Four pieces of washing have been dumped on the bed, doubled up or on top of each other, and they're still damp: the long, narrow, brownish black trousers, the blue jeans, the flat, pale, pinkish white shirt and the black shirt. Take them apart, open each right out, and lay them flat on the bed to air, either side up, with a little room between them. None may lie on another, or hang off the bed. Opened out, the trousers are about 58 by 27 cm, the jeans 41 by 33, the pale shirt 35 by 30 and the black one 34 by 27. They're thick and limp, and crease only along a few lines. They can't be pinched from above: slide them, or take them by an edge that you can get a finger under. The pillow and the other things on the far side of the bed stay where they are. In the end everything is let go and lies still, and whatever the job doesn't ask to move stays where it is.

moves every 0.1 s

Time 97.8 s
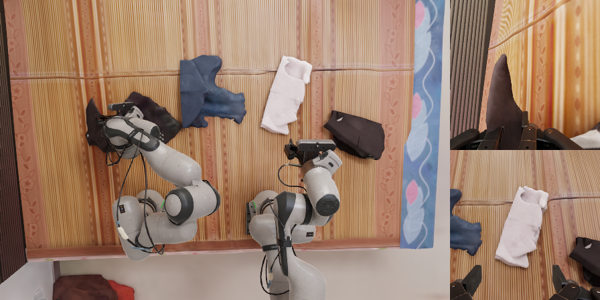C597 R583807223502589545600498498089e566755074 L369881242419556518558581509021e483770174

L499499501500500500479
L500499501500500500480
L500499501500500500480
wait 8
L496494498501500492490
L491489498503500484490
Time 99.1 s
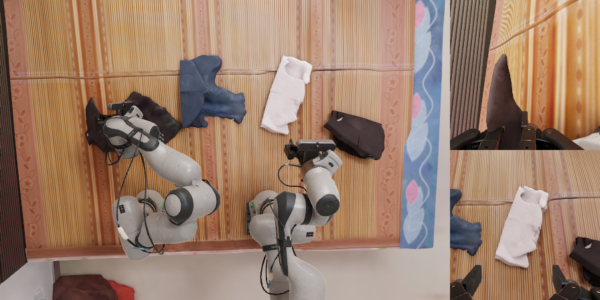C597 R583807223502589545600498498089e566755074 L368880244420557519560580510021e481769175

L487486495503500477490
L486487489503499471490
L488491485502499468490
L492494485502499466490
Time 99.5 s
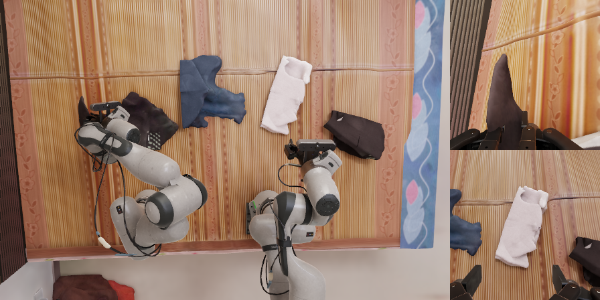C597 R583807223502589545600498498089e566755074 L360873244432570522573567514021e466756178

L495497487503500464490
L499499490504501463490
L500500493505502463490
L500499497506502463490
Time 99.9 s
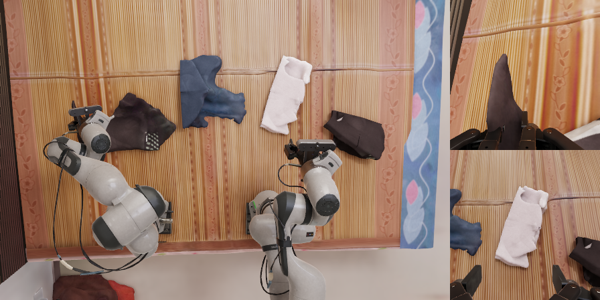C597 R583807223502589545600498498089e566755074 L353871239453585522588544517021e435737171

L502498502507503463490
L503496505508503463490e416485436
L504499503507504463490e424496440
L504504499506505462490e422505441
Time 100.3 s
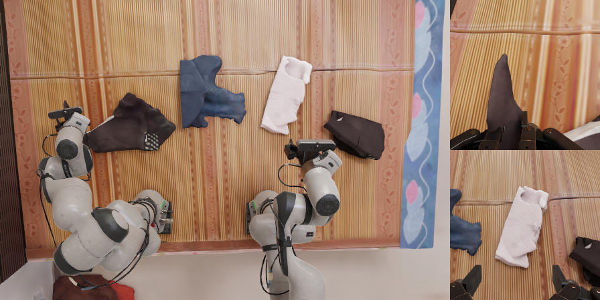C597 R583807223502589545600498498089e566755074 L347868240473592527595522520020e410731155

L503510496506505459490e412514440
L503513498508506457490e403523438
L505515503510506457490
L508515508511506459490
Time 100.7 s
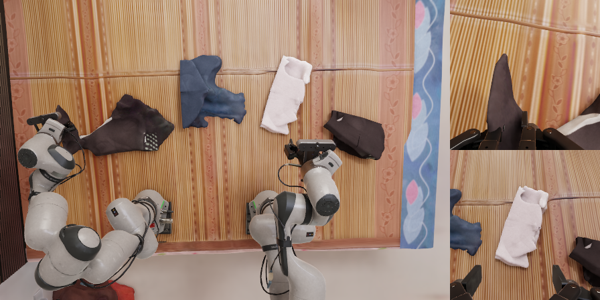C597 R583807223502589545600498498089e566755074 L340869235502595530597491521020e391735142

L510515512510505461490
L510515514510504463490
L510516515509504465490
L509517515509504467490
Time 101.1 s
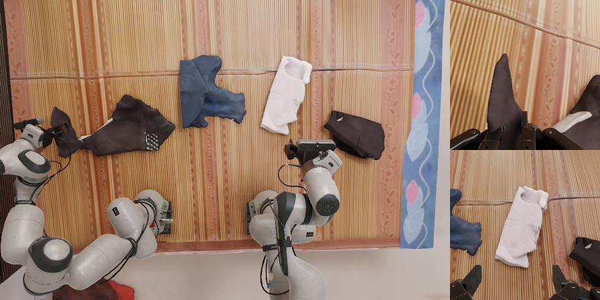C597 R583807223502589545600498498089e566755074 L334873233529589536591463520020e372746131

L506520514508504472514
L505523513507505477510
L502529511505505484540
L500532508504505490533
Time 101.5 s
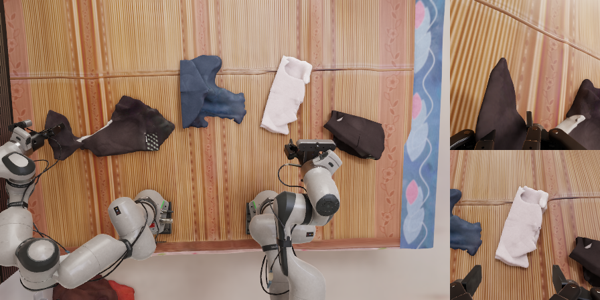C597 R583807223502589545600498498089e566755074 L329878233543581540583447518034e360757128

L500532506502505496537
L501529503501506499531
L503526503500506500522
L507520505500505500513
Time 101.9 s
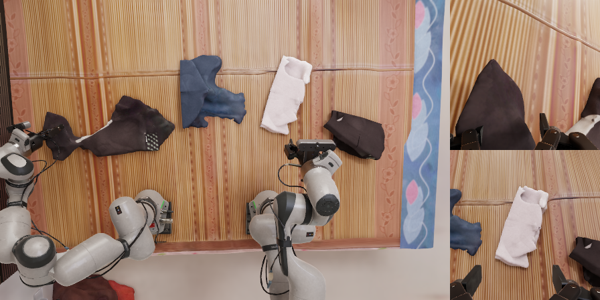C597 R583807223502589545600498498089e566755074 L324885231542581540584448517066e356762128

L510519506500505500500
L512518507500505500500
L512519506500505500500
L513519506500505500500
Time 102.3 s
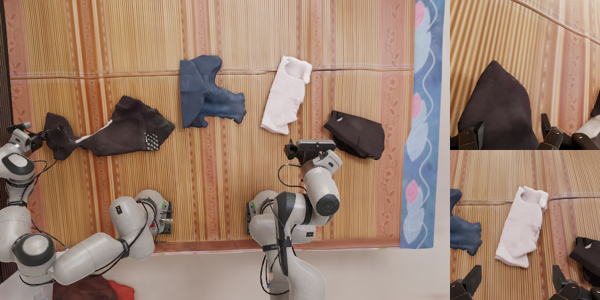C597 R583807223502589545600498498089e566755074 L322888230540583539585451517068e355763129

L513518506500504499500
L514518506500504499500
L514518506500504499500
L515517507500505499500
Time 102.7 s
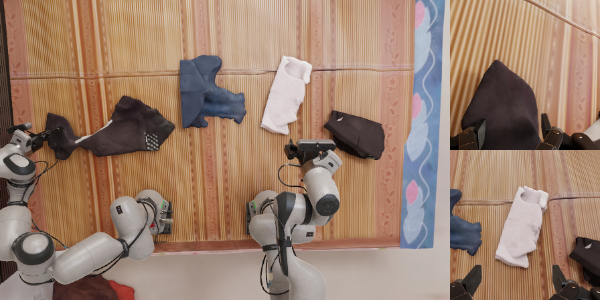C597 R583807223502589545600498498089e566755074 L320890229538584539586453518068e355763129

L516514508501505498500
L517512509501505498500
L518510509501504498500e496505509
L518510509501504497500
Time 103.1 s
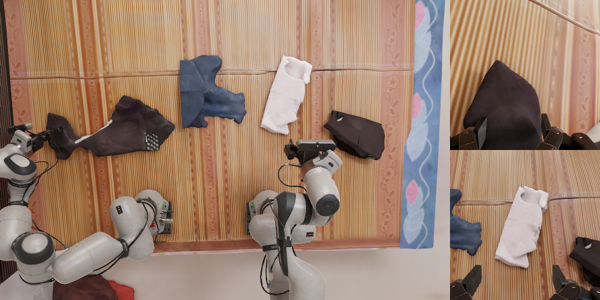C597 R583807223502589545600498498089e566755074 L320891229538584539587453517068e354764129

L519510509500504497500
L518508509500504497500
L513505507501502497500
L507501503
